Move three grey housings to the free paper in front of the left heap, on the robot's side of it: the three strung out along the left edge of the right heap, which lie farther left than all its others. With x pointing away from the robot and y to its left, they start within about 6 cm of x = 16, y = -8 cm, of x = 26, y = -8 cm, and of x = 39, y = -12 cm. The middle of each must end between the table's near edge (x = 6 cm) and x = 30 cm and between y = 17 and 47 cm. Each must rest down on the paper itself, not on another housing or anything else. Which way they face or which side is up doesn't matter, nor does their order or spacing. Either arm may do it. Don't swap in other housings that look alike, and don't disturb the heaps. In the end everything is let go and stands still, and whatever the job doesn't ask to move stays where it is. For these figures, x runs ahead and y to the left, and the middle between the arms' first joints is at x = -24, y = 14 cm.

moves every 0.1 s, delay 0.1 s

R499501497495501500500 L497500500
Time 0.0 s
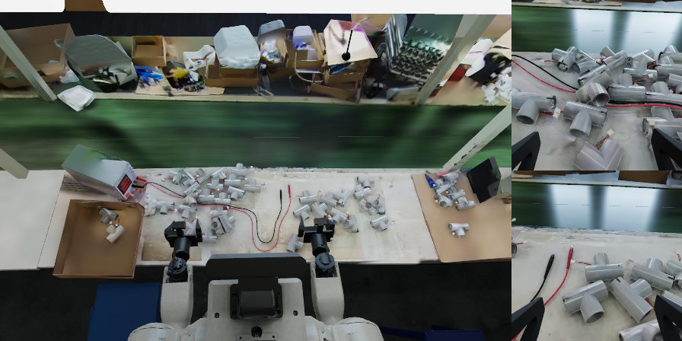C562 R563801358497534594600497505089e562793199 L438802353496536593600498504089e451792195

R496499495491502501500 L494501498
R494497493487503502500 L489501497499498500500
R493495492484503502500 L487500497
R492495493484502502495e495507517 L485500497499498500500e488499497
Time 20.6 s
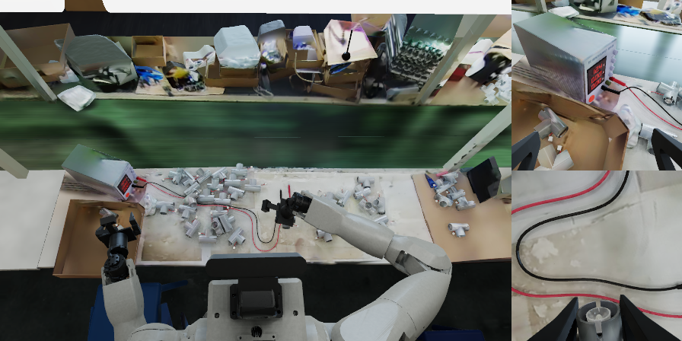C562 R528822356470595504522503598033e633746299 L381781349472536589595498530089e432794203

R474485501502525499490e493461539
R471485498502524499490e488470536
R469491488500521498490e484483531
R463495481499515497490e479493529
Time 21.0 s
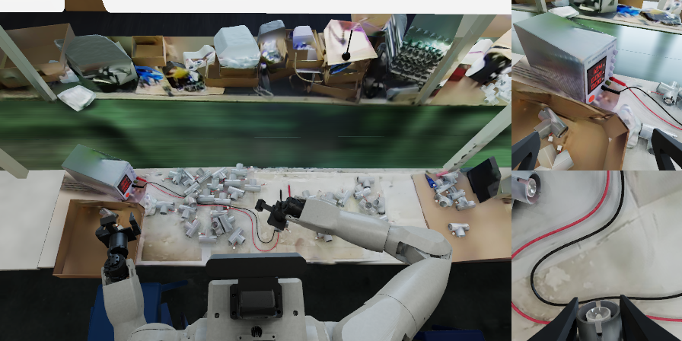C562 R521817359470594515541499591033e630739307 L381781349472536589595498530089e432794203

R458497477498509498490e474501528
R453496477499503499490e471507526
R452495480
R458496485
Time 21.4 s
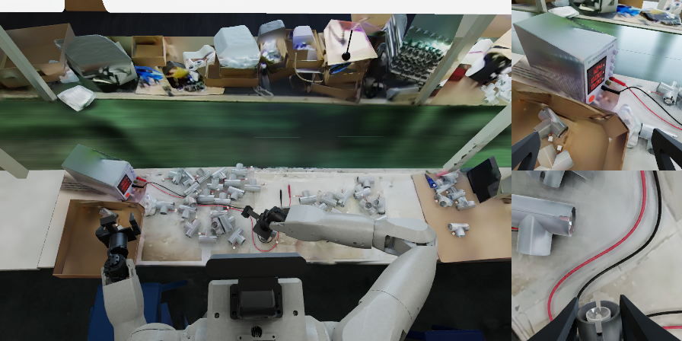C562 R505817350474595515548499588033e622741314 L381781349472536589595498530089e432794203

R461499484
R463502480e473508517
R463503479e471504519
R461499482
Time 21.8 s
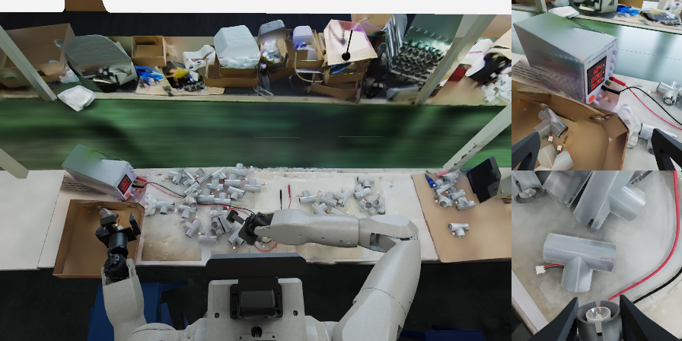C562 R493819341475596513548501588033e612745319 L381781349472536589595498530089e432794203

R460493491
R461497487
R462501483e466502518
R463508481e466502517
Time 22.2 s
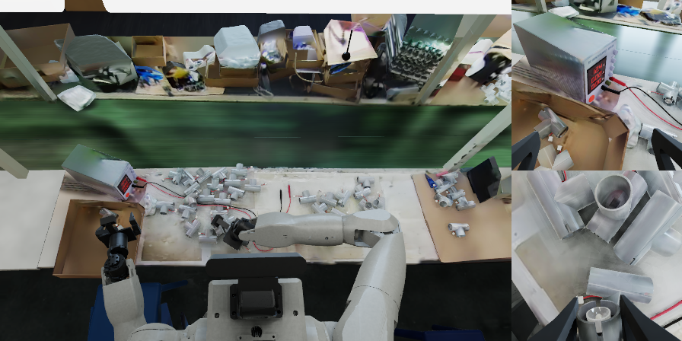C562 R479817338473595516549499587033e600748325 L381781349472536589595498530089e432794203

R467510485
R477503497
R487511496
R495517498e492502502
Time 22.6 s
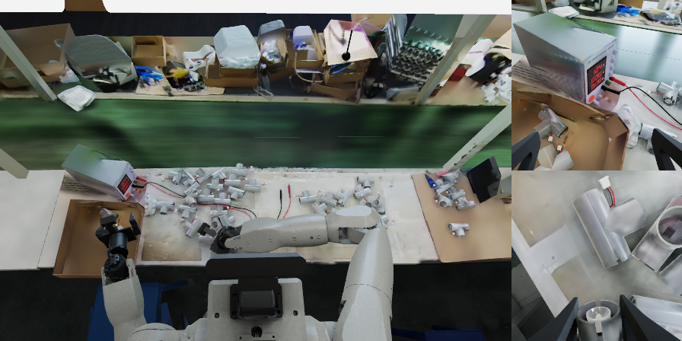C562 R469819334472595515547499588033e591750328 L381781349472536589595498530089e432794203

R497519498e493503501
R496514498
R493507500
R495506499
